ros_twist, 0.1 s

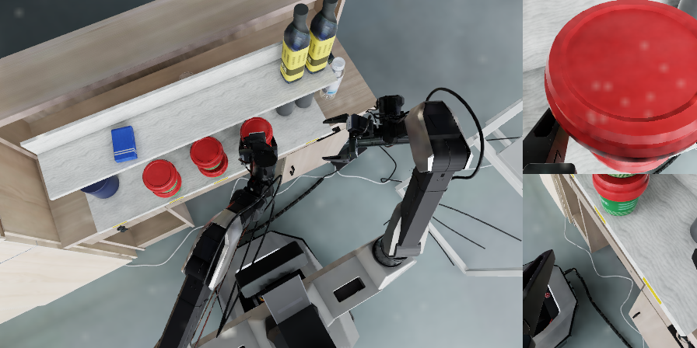R 332 -327 228, 50 78 -39, 84 -54 0, 105. L 445 -158 198, 86 -36 -37, -38 -92 1, 77. Camera 99 14 1117, 25 -14 -96, -48 -88 0

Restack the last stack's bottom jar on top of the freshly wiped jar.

right_twist: {linear: {x: 0.000, y: 0.000, z: 0.000}, angular: {x: 0.00, y: 0.00, z: 0.00}}
right_gripper: {position: 0.106}
left_twist: {linear: {x: 0.005, y: 0.003, z: -0.005}, angular: {x: 0.02, y: 0.02, z: -0.03}}
left_gripper: {position: 0.100}
